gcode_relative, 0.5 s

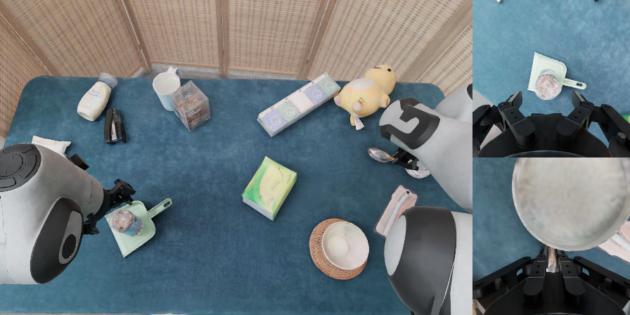R 604 -475 26, 0 -1 -100, -99 10 0, 12. L 354 271 163, 1 0 -100, 75 -66 1, 84. Camera 246 -8 838, 37 1 -93, 7 -100 1

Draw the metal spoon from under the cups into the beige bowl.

T1 G91 G1 X-0.4 Y-0.4 Z-1.1 A-0.2 B0.0 C-0.1 S0.0
T2 G91 G1 X0.0 Y0.0 Z0.0 A0.0 B0.0 C0.0 S84.6
